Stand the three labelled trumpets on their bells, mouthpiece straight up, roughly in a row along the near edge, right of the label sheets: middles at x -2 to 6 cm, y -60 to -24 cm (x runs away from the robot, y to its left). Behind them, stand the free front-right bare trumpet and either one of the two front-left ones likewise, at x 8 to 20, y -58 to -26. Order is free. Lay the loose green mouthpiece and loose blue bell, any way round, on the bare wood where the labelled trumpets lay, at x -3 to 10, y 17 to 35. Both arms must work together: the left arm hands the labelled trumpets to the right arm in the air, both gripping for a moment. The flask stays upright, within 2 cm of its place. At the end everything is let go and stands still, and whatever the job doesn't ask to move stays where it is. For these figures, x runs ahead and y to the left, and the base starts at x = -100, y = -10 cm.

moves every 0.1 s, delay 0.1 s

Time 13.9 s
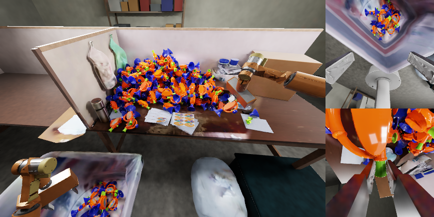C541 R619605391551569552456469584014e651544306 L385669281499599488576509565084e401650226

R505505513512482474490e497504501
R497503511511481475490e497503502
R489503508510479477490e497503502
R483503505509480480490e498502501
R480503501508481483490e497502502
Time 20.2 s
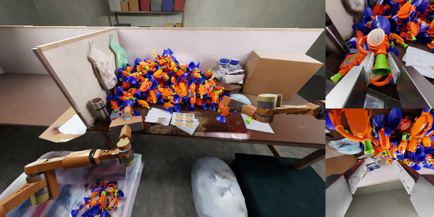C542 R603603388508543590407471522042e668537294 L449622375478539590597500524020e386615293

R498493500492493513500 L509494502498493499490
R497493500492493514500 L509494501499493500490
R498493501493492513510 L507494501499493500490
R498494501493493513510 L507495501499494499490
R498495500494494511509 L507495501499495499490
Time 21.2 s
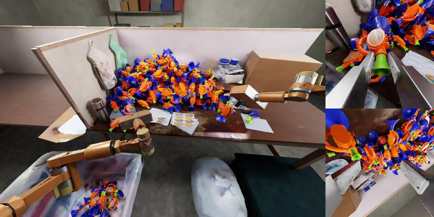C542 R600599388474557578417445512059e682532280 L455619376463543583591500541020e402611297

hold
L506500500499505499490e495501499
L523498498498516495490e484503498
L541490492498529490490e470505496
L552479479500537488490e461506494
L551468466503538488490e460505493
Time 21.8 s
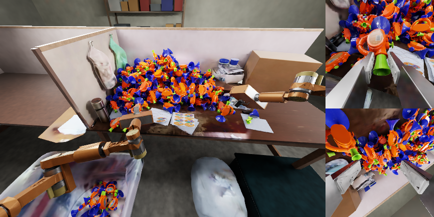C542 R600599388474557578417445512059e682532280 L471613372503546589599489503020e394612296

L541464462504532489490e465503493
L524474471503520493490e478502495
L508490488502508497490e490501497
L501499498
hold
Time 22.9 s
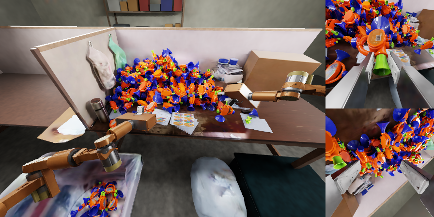C542 R580598391461553576425434507059e671534289 L483603360536540584593479470020e382614294

R339509479489481531500e429518556
R339509462486481531500e423525551
R356506451484482528500e426527540
R390503453486486522500e440525526
R432502467490492514500e461517514
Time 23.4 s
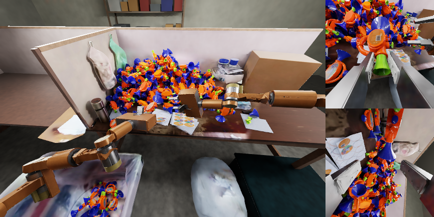C541 R503601372417533545468406511059e641543311 L482603360536540584593479471020e382614294

R475502485496496505500e485507505
R497501498
hold
hold
hold
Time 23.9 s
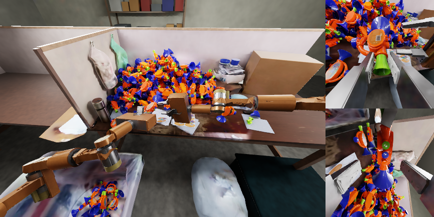C541 R497602369414531541472405513059e633546314 L483603360536540584593479470020e382614294

hold
R495499503
R490497505500501500500
R490497504
R491502504
R489504506
R488504505
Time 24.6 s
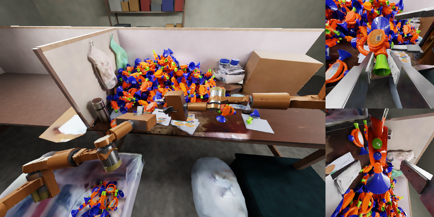C541 R492601372414531542472405513059e628546315 L483603360536540584593479470020e382614294

R491503504
R491503504
R488504505 Le504505496
R490503504 Le504505496
R496501501500500499460
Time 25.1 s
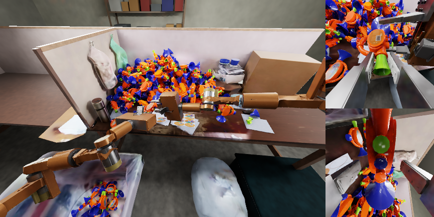C541 R486604374414531541472405513059e622546317 L483603360536540584593479470020e383615293

R500500500500501499460
R500500500500500500461
R500501500499500500471
R500500500500500500471
R500500500500500500471
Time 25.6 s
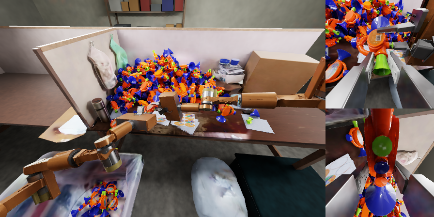C541 R486603374415532542471405513030e621545317 L483603360536540584593479470020e383615293

hold
hold
hold
hold
L499500500500500501516
L500500500500500501516
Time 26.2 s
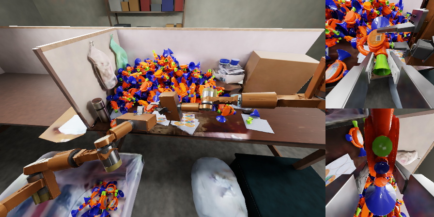C541 R487604374415532542471405514030e621545317 L483603360536540584593479470026e383615293

L500500500500500500509
hold
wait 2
R497490501 L494486493
R495481502 L488473486
R492472504 L484462482500500499523
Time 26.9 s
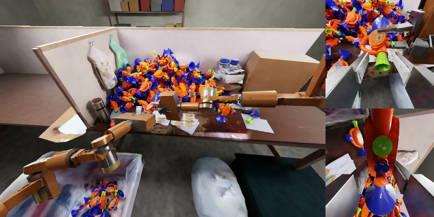C542 R486600374415532542471405514030e619541317 L480598357536540584593479470036e383614294

R491469505 L481457480500500500523
R494481503 L489475489500500500506
R497494500e499498500 L497492497e504502499
Re502504500 Le504505496
hold
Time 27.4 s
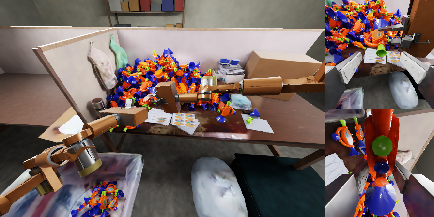C541 R483592377415532542471405514030e615531316 L475587352536540584593479470059e384611297

hold
hold
R503502499499500501490e505505500
R510508495494501504490e512509500
R521515492487502509490e522513499
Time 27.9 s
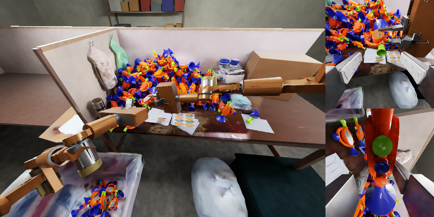C541 R485592376414531541474405517030e619534316 L475587352536540584593479470059e384611296

R533521489481503513490e530515497
R543524488477505516490e539519494
R552523489475508519490e545522490
R564522492472512522490e551523485
R576520498471516525490e555522480
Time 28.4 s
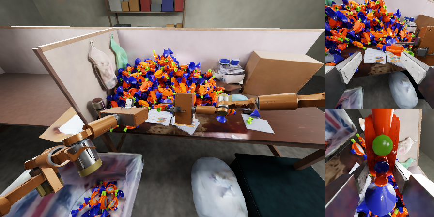C541 R509603370411518541510418557030e639543311 L475587352536540584593479470059e384611296

R587519504472520526490e556521475
R600520510474525526490e556518470
R611522510476529525490e554514467
R617525508479531523490e550509465
R623526504482532520490e545506463
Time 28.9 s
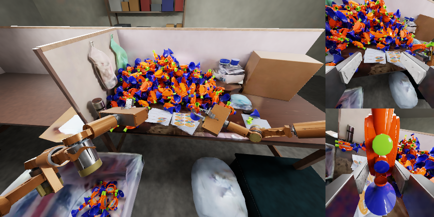C541 R562613373434504575570469564030e666551296 L475587352536540584593479470059e384611296

R626527499485533516490e542501462
R620526490488532513490e535499465
R607523483491528509490e528497469
R590518480493523506490e522496474
R565513482495517504490e515496481
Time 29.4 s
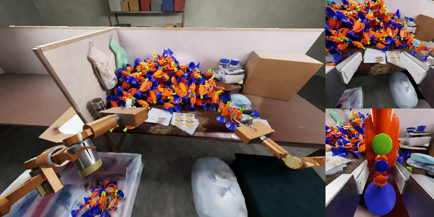C541 R622626368481512597598497520030e683551280 L475587352536540584593479470059e384611297

R539507489498511502490e509498489
R513503496499504501490e503500496
hold
hold
hold
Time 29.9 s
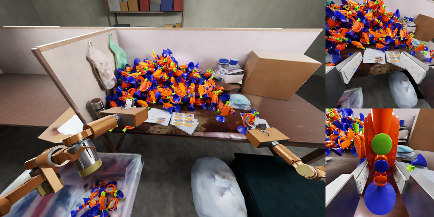C541 R631628364490514598599500511030e686550276 L475587352536540584593479470059e382611296

hold
L498501503501499500500e496500500
L493503511503498499500e486498499
L485506520506496498500e472496497
L477511527509495498500e459493495
L471516530510496499500e449489492
L464521530511498500500e442485489
